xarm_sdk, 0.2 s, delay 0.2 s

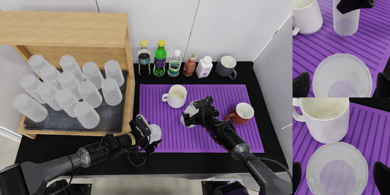R 320 -214 110, 65 19 -74, 28 -96 0, 87. L 222 -30 129, 40 -65 -65, -85 -53 0, 80. Camera -1 -5 865, 46 0 -89, -1 -100 -1
right.set_servo_cartesian([320.0, -214.0, 110.4, -179.8, -42.7, 15.8])
right.set_gripper_position(735)
left.set_servo_cartesian([222.0, -29.7, 129.2, 179.8, -49.7, -58.1])
left.set_gripper_position(679)

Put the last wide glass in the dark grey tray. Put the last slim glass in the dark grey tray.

right.set_servo_cartesian([320.2, -213.8, 110.5, -180.0, -42.7, 16.1])
right.set_gripper_position(387)
left.set_servo_cartesian([222.5, -29.3, 129.2, 179.8, -49.7, -58.0])
left.set_gripper_position(327)
